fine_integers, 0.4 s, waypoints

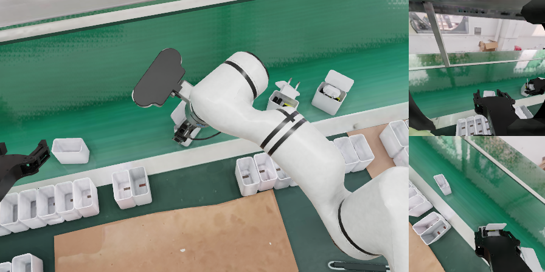R 573 -69 55, 41 11 -90, 68 -70 22, 58. L 524 213 161, 81 -15 -57, -17 -99 2, 62. Camera 185 -12 706, 47 -11 -87, -23 -97 0
57319,-6864,5492,27586,11944,6677,5816,52370,21271,16094,26961,-2123,13990,6200

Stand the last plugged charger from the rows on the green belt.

57414,-6891,5092,27618,11836,6667,6200,52371,21271,16094,26961,-2123,13990,6200
